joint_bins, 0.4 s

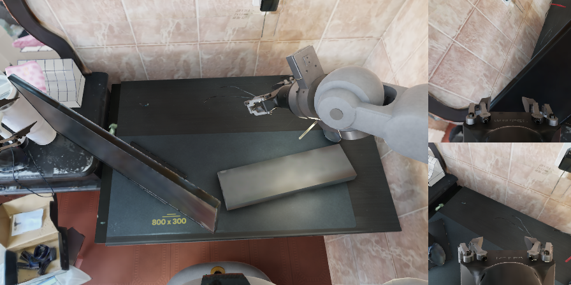R joints -98 -46 70 121 141 -30 25, 494 -111 373, 56 29 -78, 49 -87 3, 79. L joints 100 -29 -94 -114 -15 13 68, 453 420 407, 78 -39 -49, -62 -38 -69, 60. Camera 92 16 992, 41 -2 -91, -5 -100 0

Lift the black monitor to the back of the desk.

160 111 127 138 151 106 109 176 128 205 148 196 116 74 151 142
